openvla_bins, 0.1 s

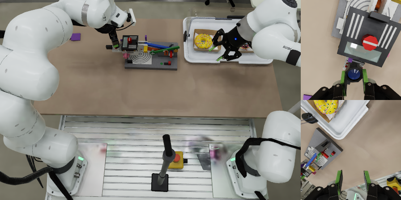R 282 -200 1026, -41 32 85, 60 80 -1, 48. L -175 -284 1159, 4 42 91, 34 85 -41, 34. Camera 1051, 0 -42 -91

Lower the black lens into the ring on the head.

128 128 128 128 128 128 140 128 129 130 128 128 128 0
